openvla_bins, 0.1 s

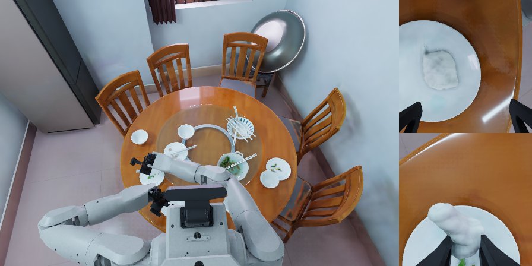R -364 247 1506, -43 44 79, 17 -82 55, 27. L -204 437 1348, 17 63 75, -52 71 -48, 89. Camera 1459, 0 -56 -83

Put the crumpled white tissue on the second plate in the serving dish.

128 127 128 128 128 128 69 128 128 128 128 128 128 254
